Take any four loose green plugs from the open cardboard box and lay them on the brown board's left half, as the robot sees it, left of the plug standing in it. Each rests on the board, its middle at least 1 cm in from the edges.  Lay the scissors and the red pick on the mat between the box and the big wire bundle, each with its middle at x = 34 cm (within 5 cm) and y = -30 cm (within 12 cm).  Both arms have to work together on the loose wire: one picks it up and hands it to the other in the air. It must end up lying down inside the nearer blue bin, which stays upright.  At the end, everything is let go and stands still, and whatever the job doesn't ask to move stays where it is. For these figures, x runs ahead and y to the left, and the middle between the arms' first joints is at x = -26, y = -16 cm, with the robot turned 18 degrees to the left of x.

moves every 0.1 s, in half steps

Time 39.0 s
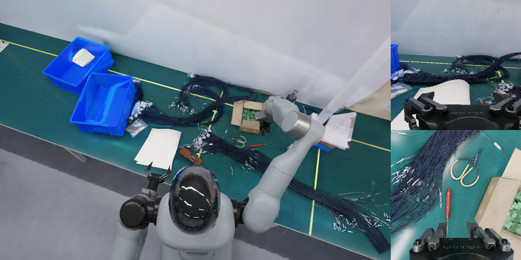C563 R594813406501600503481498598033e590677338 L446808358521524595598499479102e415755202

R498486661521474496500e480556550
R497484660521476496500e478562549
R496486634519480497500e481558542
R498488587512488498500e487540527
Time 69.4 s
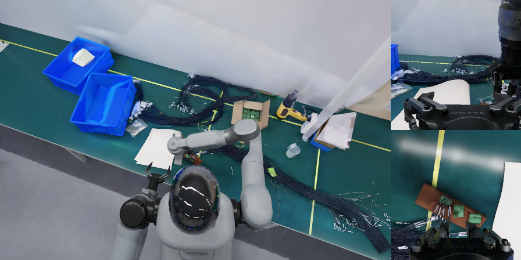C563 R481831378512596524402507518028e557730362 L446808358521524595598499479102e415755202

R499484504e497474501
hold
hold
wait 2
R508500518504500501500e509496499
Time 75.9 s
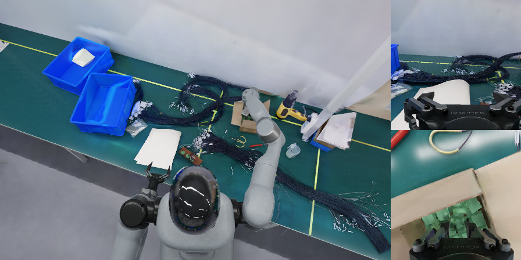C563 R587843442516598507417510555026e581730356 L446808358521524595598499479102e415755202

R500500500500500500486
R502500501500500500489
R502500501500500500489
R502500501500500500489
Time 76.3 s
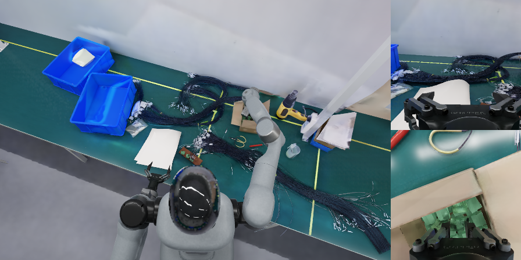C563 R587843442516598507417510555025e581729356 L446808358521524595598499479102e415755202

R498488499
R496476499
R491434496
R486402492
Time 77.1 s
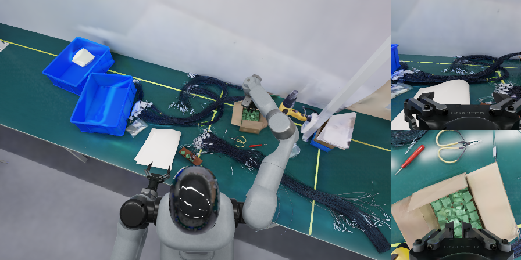C563 R582812440517598507418510556013e588710352 L446808358521524595598499479102e415755202

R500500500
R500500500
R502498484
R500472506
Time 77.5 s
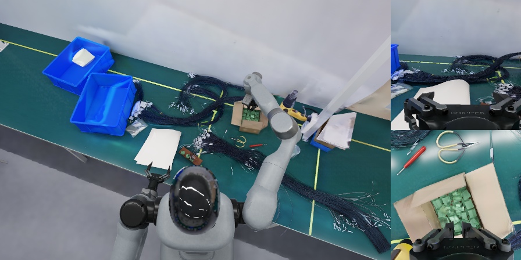C563 R582809440516598507417509556013e589707351 L446808358521524595598499479102e415755202

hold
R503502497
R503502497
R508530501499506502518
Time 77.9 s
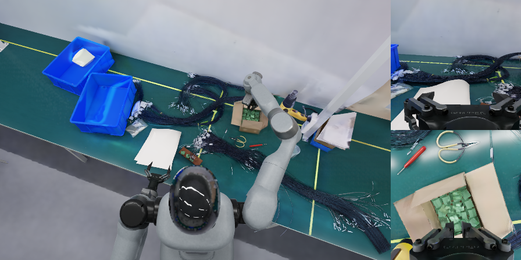C563 R582809440516598507418509556016e589708352 L446808358521524595598499479102e415755202

R513558505500510504518
R514574508502512505513
R510544506501508503500
R510542506501508503500
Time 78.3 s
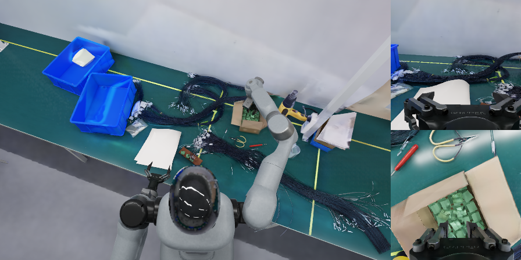C563 R584821441513599507421506561031e588715353 L446808358521524595598499479102e415755202

R510556513503510503500
R513570510502512505500
R510544506501508503500
R508532507
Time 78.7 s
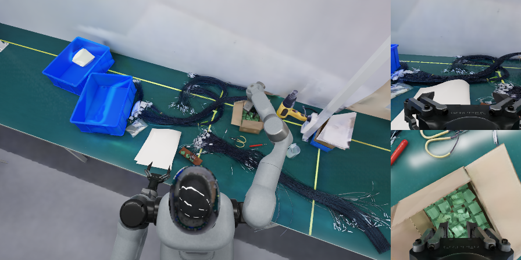C563 R587831443512599507425504566031e586723354 L446808358521524595598499479102e415755202

R503534510501504503500
R502538505
R504530506502504501500
R501522507
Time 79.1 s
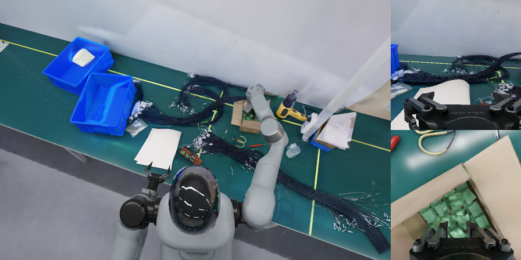C563 R587838443511599507427503568031e583728355 L446808358521524595598499479102e415755202

R503518503502502501500
R501516503
R501512503
R500512504500502500500
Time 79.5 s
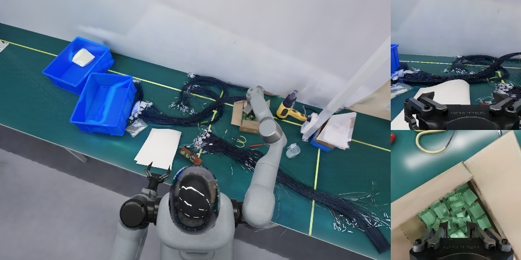C563 R588841444510599508427502569031e582730356 L446808358521524595598499479102e415755202

R500512504
R501512503
R501508503
R499504504
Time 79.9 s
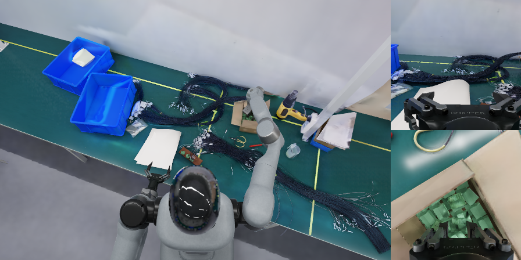C563 R588843444510599507428503569031e581733356 L446808358521524595598499479102e415755202

hold
R497498503
hold
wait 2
R497498501502500501482
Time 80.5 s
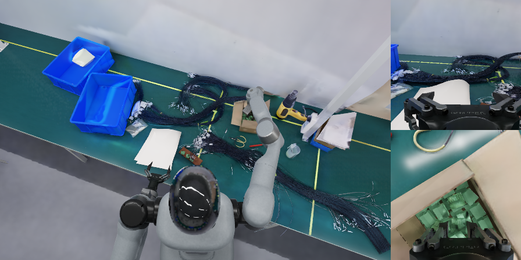C563 R588843444510599508428502569028e580733356 L446808358521524595598499479102e415755202

R499498502502500501482
R503500499500500500487
R503500499500500500489
R503502499500500500489
R501502498500500500489
R499490497
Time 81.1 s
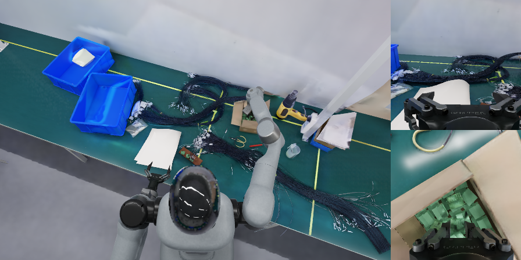C563 R588843444510599508428502569024e582731356 L446808358521524595598499479102e415755202

R499476497
R496442499
R491416494
R486404497
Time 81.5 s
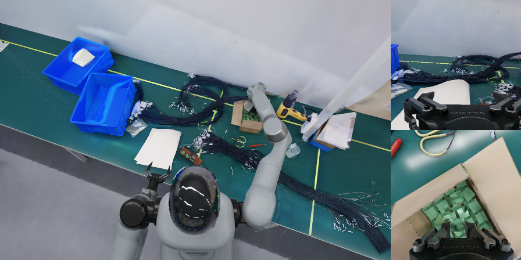C563 R587831443511599508428502569024e586723354 L446808358521524595598499479102e415755202

R487406495
R487406495
R491404496
R492404499
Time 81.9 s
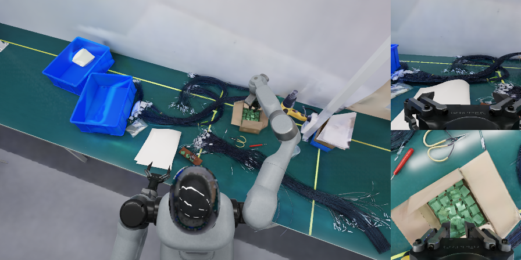C563 R586812442510599508428502569024e591711351 L446808358521524595598499479102e415755202

R496406500
R497444501
R497482501
R499502497
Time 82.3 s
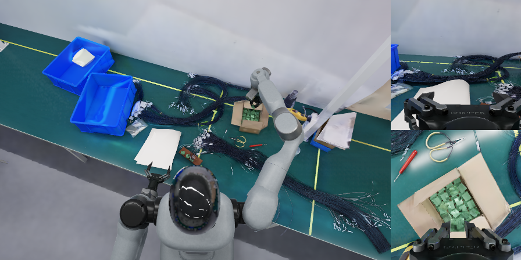C563 R585802442510599508428502569024e591707350 L446808358521524595598499479102e415755202

R501502498
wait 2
R475516492496496499490e491508505
R411558475491484494490e475530520
R320604450487468490490e450560534
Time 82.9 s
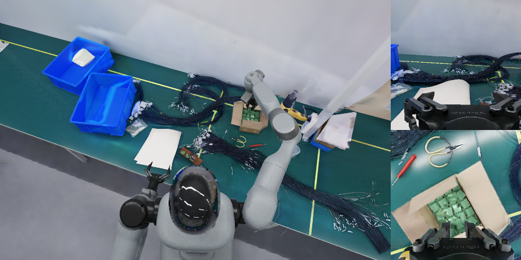C563 R575809439514599506424507564024e589710352 L446808358521524595598499479102e415755202

R237634415484454491490e427588542
R316584438490468498490e451560526
R296574417493464501490e447568520
R247568391504458501490e430594519
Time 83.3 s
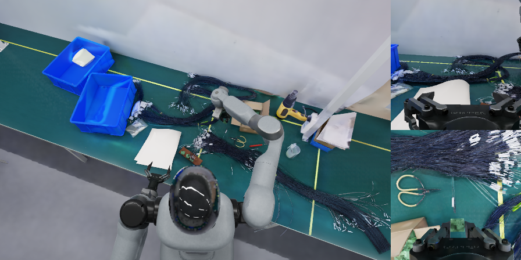C563 R533828425518598506411514542024e577725357 L446808358521524595598499479102e415755202

R277558396496464509490e441572513
R297528393500470515490e444570506
R290504395510474517490e441580498
R325504398502476518490e449558499
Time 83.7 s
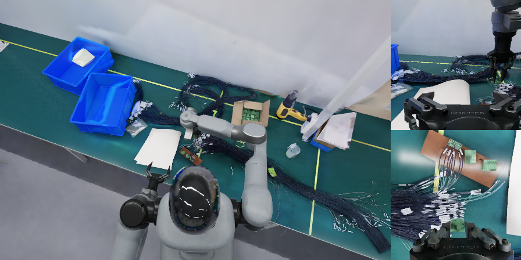C563 R493834406509599511403506524024e565740359 L446808358521524595598499479102e415755202

R377488425502484516490e465542497
R418484457504492510490e474534494
R437492458499492508490e477522497
R486496492
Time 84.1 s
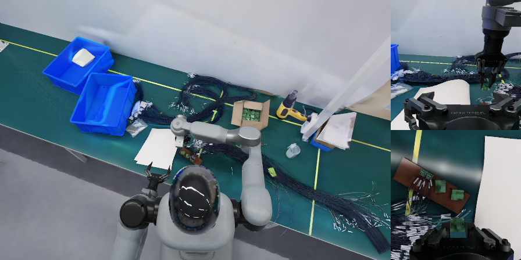C563 R475832394500599512401498516024e560746358 L446808358521524595598499479102e415755202

hold
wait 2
R498520488
R496536477
R497538471e499486504
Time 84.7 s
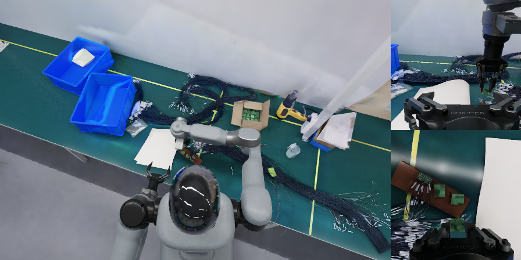C563 R474836392499599512401497517024e560748358 L446808358521524595598499479102e415755202

R498532482e494474509
R503524499
R501524496
R499522497
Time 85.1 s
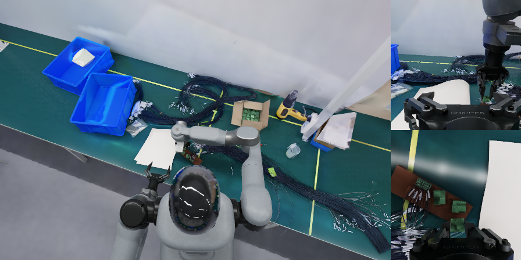C563 R475841390500599512401498516024e559746359 L446808358521524595598499479102e415755202

R499518497e492490503
R499516497e493484506
R501512503
R500508500
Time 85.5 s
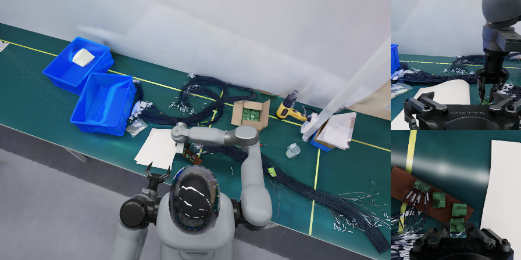C563 R475844390500599512401498516024e558745359 L446808358521524595598499479102e415755202

R498508499
R498512499
R498512499
R500506500
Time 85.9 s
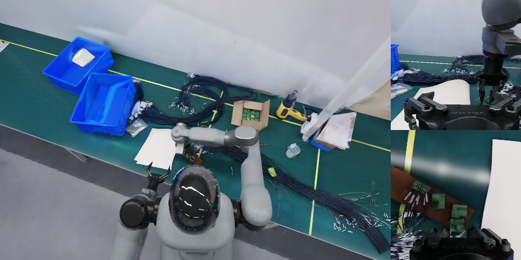C563 R474845390500599512401498517024e558745359 L446808358521524595598499479102e415755202

hold
hold
hold
R498502499500498500514
R498502499500498500507
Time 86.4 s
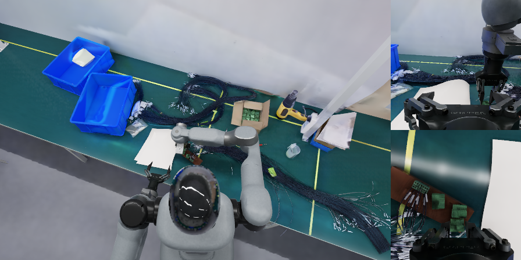C563 R474845390500599512401498516029e558745359 L446808358521524595598499479102e415755202

hold
hold
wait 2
R500470500
R500440500
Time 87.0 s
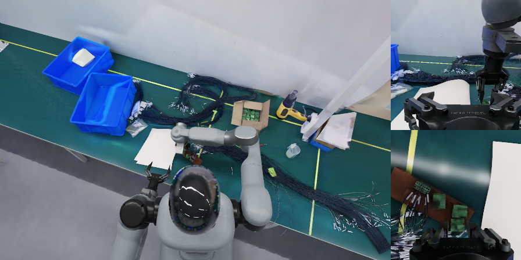C563 R474842389500599512401498515031e558743359 L446808358521524595598499479102e415755202

R499420504
R499422502
R499454502e504458506
R499484502e500472504
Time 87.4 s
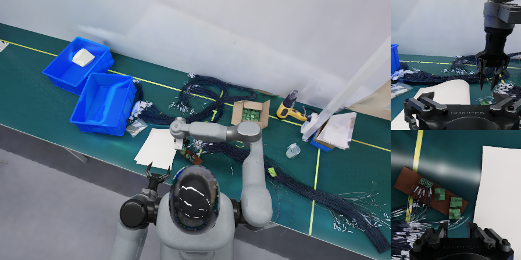C563 R474831390499599512401497516031e560736361 L446808358521524595598499479102e415755202

R504498501
hold
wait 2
R534472511500496500500
R567446527500492500500
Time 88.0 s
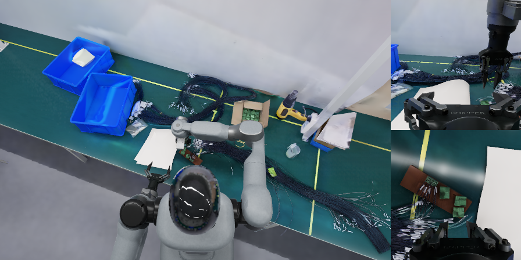C563 R478828391500599512401498513031e563732360 L446808358521524595598499479102e415755202

R587432541501492498500
R584432538499492497500e565424489
R575446534498494499500e552424488
R571458537501494498500
